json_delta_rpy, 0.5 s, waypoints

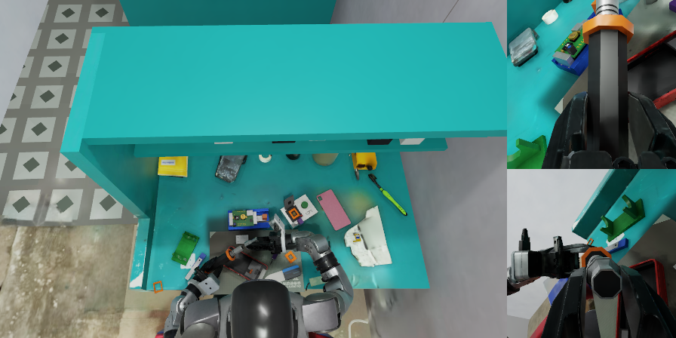R 205 16 118, -1 98 -20, 59 -15 -80, 24. L 156 124 68, 73 -58 -36, -68 -57 -45, 28. Camera 9 27 1188, 39 -2 -92, -3 -100 1

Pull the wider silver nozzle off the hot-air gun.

{"right": {"position": {"x": 13.9, "y": -26.6, "z": -24.0}, "rotation": {"roll": -27.1, "pitch": -15.1, "yaw": 11.1}, "grip": 0.14}, "left": {"position": {"x": 0.3, "y": 0.3, "z": 0.4}, "rotation": {"roll": 0.0, "pitch": -0.1, "yaw": 0.0}, "grip": 0.14}}
